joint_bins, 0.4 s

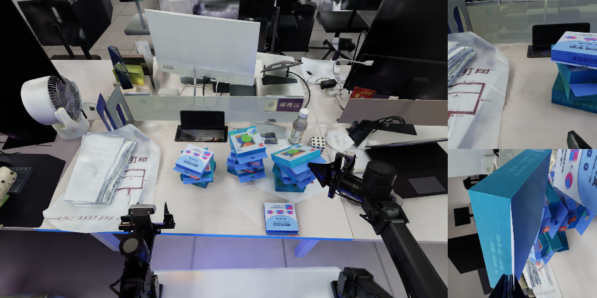R joints -4 53 42 -8 -42 81, 310 -207 265, 74 62 -27, -26 -11 -96, 2. L joints 4 1 1 -6 0 5, 244 313 142, 99 5 -15, 4 -100 -7, 88. Camera -99 62 858, 63 1 -77, -1 -100 -2

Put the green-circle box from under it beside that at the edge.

194 103 112 130 201 154 0 128 128 128 128 128 128 255
